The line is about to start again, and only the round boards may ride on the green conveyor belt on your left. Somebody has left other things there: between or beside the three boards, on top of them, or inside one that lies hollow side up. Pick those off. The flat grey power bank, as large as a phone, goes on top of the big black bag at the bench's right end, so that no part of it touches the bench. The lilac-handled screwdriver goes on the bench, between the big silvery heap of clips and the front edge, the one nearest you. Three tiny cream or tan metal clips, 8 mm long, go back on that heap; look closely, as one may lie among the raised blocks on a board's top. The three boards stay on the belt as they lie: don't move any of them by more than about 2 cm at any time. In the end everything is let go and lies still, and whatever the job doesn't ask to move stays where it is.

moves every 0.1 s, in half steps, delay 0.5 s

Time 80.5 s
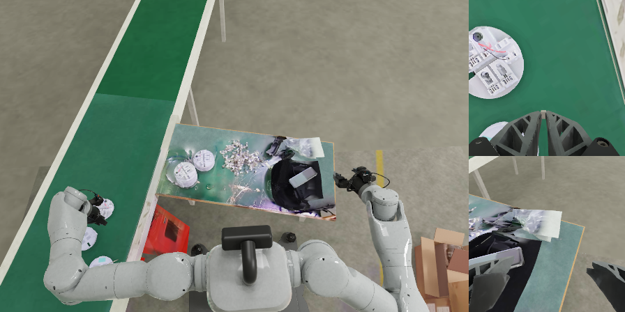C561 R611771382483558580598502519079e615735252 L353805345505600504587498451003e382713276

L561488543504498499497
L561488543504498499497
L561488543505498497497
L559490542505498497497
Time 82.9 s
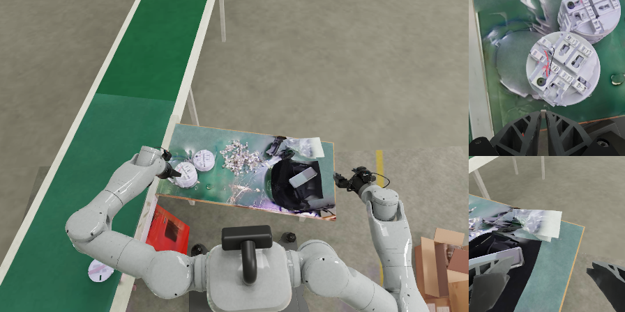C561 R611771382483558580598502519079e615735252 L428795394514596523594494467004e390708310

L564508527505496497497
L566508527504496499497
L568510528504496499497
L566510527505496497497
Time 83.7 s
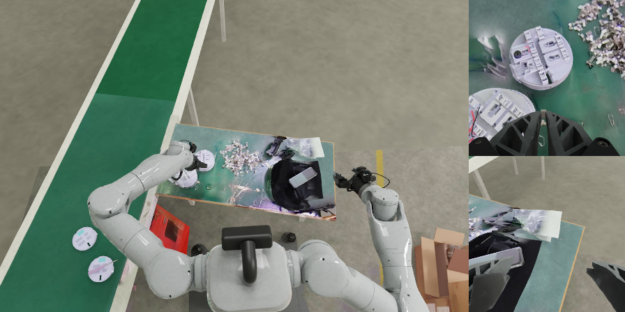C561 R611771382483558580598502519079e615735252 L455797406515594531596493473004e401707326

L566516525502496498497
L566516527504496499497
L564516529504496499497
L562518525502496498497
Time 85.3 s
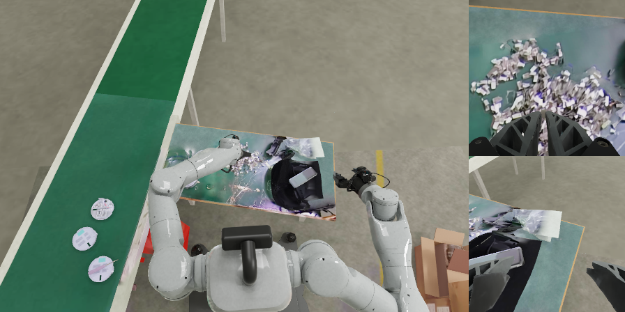C561 R611771382483558580598502519079e615735252 L503809426516589543598491483004e439722347

L504518499
L504518499
L504516501
L504512501
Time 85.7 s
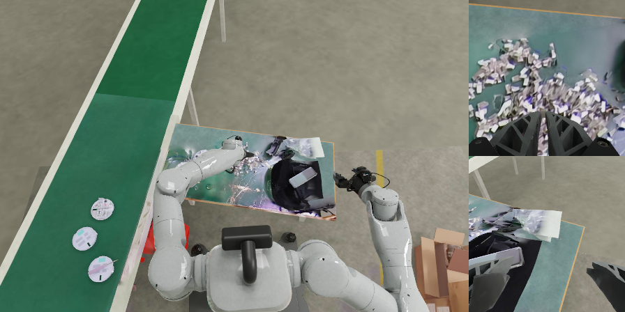C561 R611771382483558580598502519079e615735252 L505812428516588544598490483004e443724347

L502508500
hold
hold
hold
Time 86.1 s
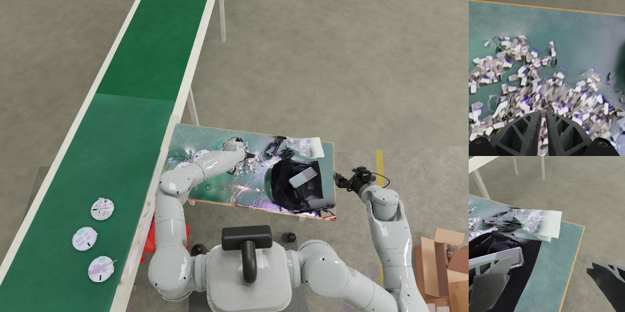C561 R611771382483558580598502519079e615735252 L506815428516588545598491484004e444726347

hold
hold
hold
hold
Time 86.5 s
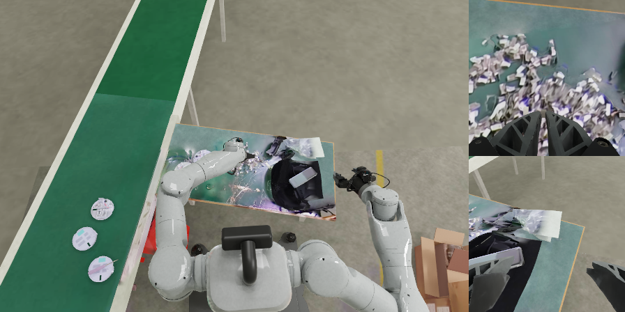C561 R611771382483558580598502519079e615735252 L506816428516588545598491484003e445727347

L500500500500500500519
L500500500500500500519
L500500500500500500513
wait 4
L496484497
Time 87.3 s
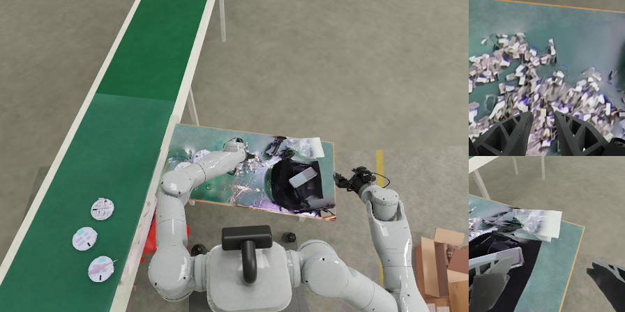C561 R611771382483558580598502519079e615735252 L507816428516588545598491484020e445727347

L493466495500498500500
L478454485498492500500
L470450476498486500500
L460458466498484502500
L457466459498482500500
L452476456498482500500e441502480
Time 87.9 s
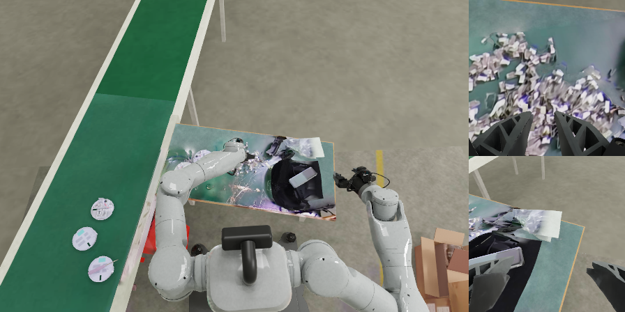C561 R611771382483558580598502519079e615735252 L506815427515588545598491484021e444726347

L450482455496482499500e443506478
L453486452496480499500
L451486451496480499500
L450486453496480499500
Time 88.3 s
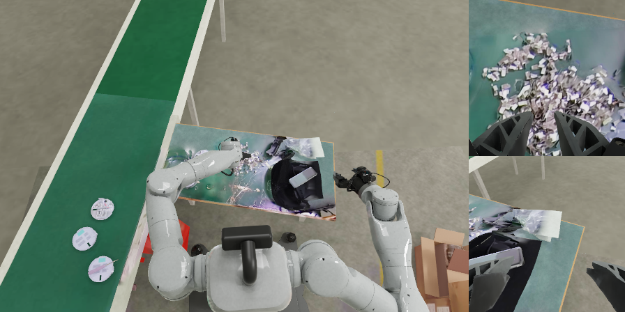C561 R611771382483558580598502519079e615735252 L499807422510589545600492495021e435722346

L448484455498480500500
L450484455498480500509
L450486453496480499509
L450486455496480499505e457502469
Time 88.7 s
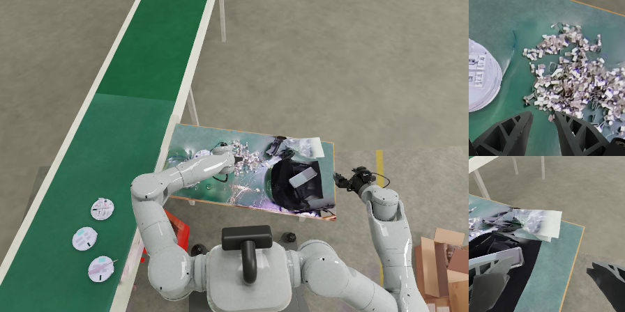C561 R611771382483558580598502519079e615735252 L487803413503590544599492510021e423722341

L448486455496480499500e458502467
L448488453496480499500
L449490451496480499500
L448490453496480499500
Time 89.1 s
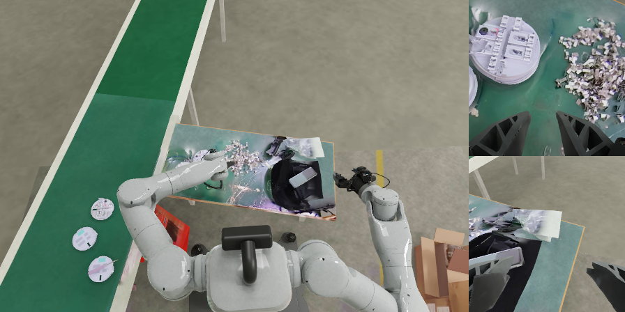C561 R611771382483558580598502519079e615735252 L476801403496591542596493526027e414721336

L446490453496480499500
L448490453496480499500
L448490453496478497500
L448492455498478498500e467478461
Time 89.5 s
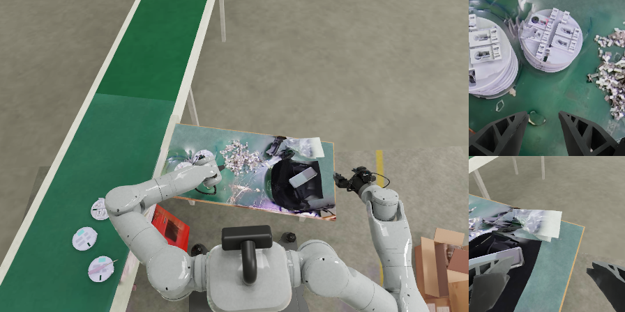C561 R611771382483558580598502519079e615735252 L465799394490592538591493540029e406720330

L446494455498480500500e467476459
L446494453496482499500
L445494450496480499500
L444496452496478499500
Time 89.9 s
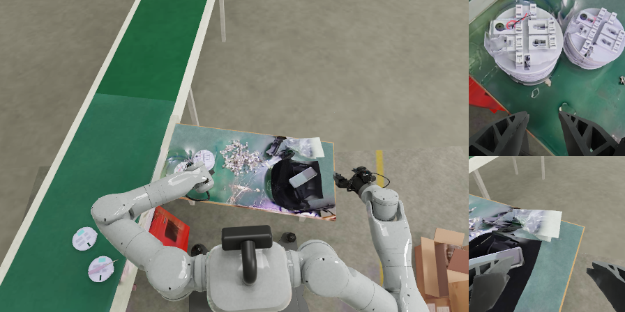C561 R611771382483558580598502519079e615735252 L454797385485593534584494554029e398719322

L446496453496478497500
L446498453496478497500
L447500451496478499500
L447500451496480499500
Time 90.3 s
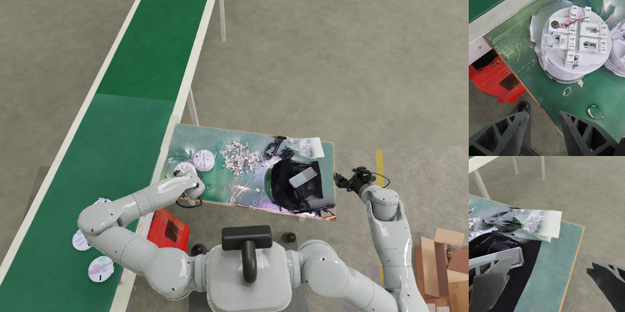C561 R611771382483558580598502519079e615735252 L443797375481594530575494566029e392716313

L447502449496480497500
L447502451496478497500
L447502451496478497500
L449504451496478497500
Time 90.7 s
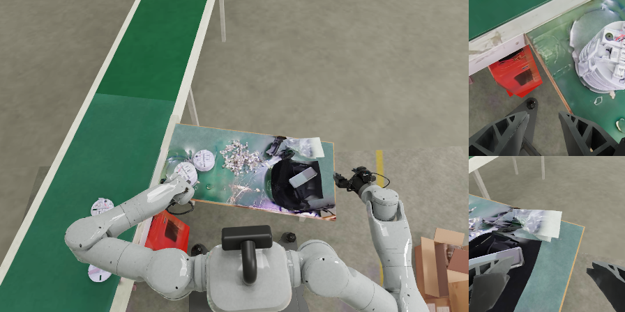C561 R611771382483558580598502519079e615735252 L430796365477594524561495579029e386714300

L449504451496478497500
L449504451499480496500
L447504451499478496500
L447506451496478497500
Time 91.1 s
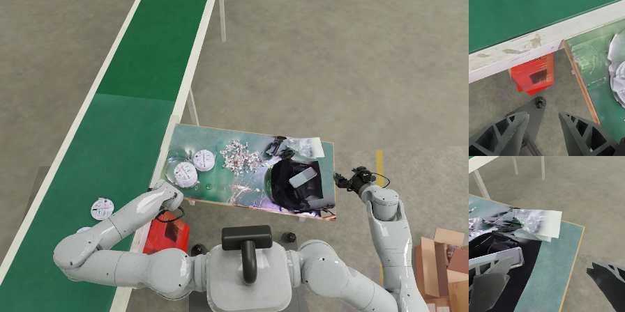C561 R611771382483558580598502519079e615735252 L420796356476595519550496586029e383713289

L448504453496480497500
L446506453496478497500
L446506453498478498500
L447506451499478496500
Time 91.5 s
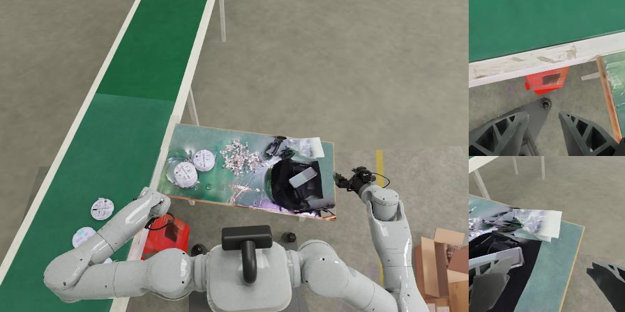C561 R611771382483558580598502519079e615735252 L409797347475596514536496593029e382712276

L447506451497478495500
L446506453498478498500e514480458
L446506453498478498500e514478460
L443506450496478497500
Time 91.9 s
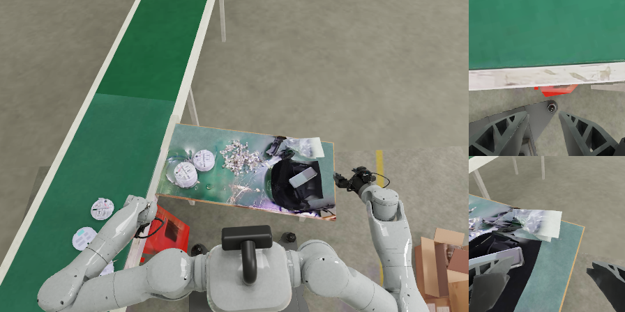C561 R611771382483558580598502519079e615735252 L398798338475596508521497598029e384710264

L444506454499478496500
L444506454501478496500
L446506453499478496500
L446506453498478498500
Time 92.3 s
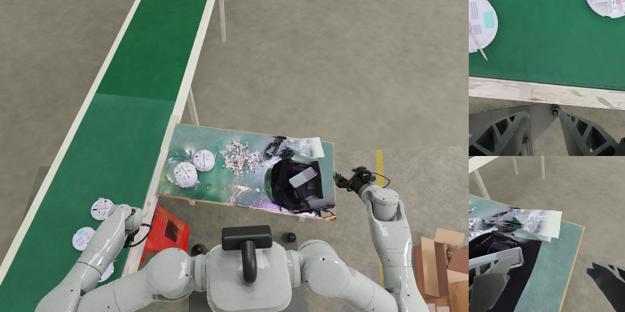C561 R611771382483558580598502519079e615735252 L387800328477597504505497600029e386708254

L446506455500478498500
L446508453501478496500
L446508455501478496500
L446510455501478496500e513524478
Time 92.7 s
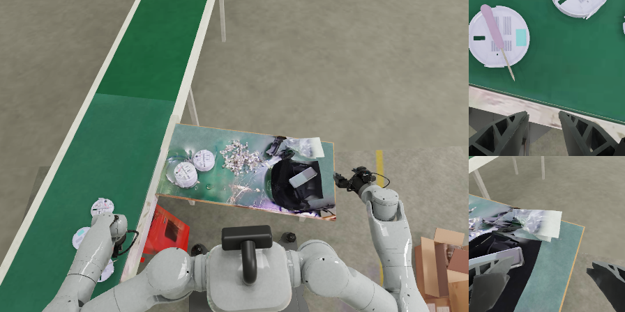C561 R611771382483558580598502519079e615735252 L376801318479598499490498599029e389705246

L453512460501480496500e510530480
L469510473500486498500
L477512481500490498500
L481516482500492498500
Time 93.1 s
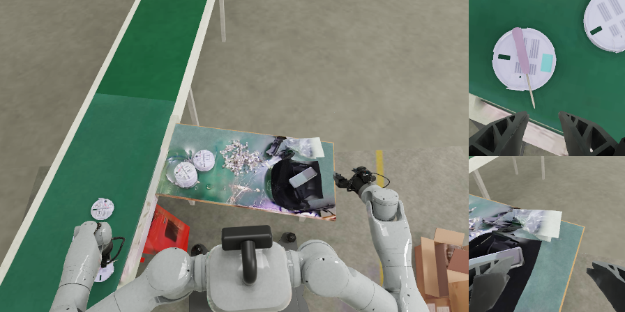C561 R611771382483558580598502519079e615735252 L365802309482598496475499597029e392705242

L483516482500492498500e505530493
L486514487500494498500e506534491
L493508495
L496508497
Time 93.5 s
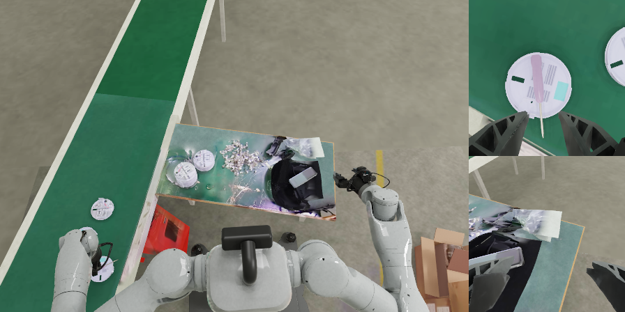C561 R611771382483558580598502519079e615735252 L356805302484598494463499593029e394709239

L497512495500498498500
L496514497e502524498
L498514500e505528497
L500514500
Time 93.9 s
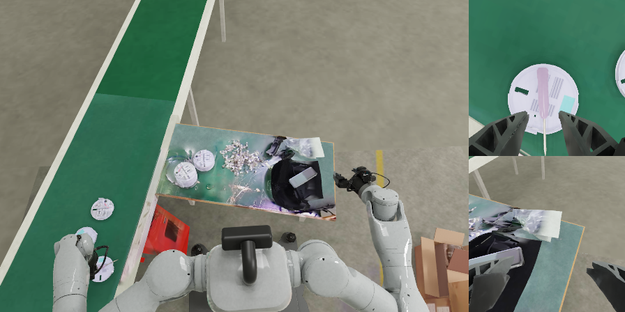C561 R611771382483558580598502519079e615735252 L353808299485599494459499591029e394712238

L500508498
hold
hold
hold
